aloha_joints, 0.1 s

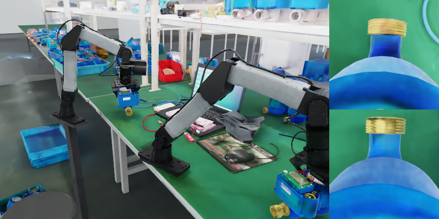R joints -87 130 118 -68 -14 -53, 67 -792 103, 25 -16 -96, -54 -84 0, 92. L joints -46 98 72 -69 -26 -106, 251 156 110, 26 36 -90, 85 -53 3, 93. Camera -626 -832 544, 72 59 -37, 64 -77 0
[-0.803, 1.718, 1.262, -1.203, -0.447, -1.843, 0.94, -1.513, 2.271, 2.064, -1.187, -0.240, -0.922, 0.94]

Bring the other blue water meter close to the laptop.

[-0.804, 1.745, 1.192, -1.163, -0.449, -1.854, 0.53, -1.517, 2.279, 2.003, -1.145, -0.245, -0.925, 0.52]
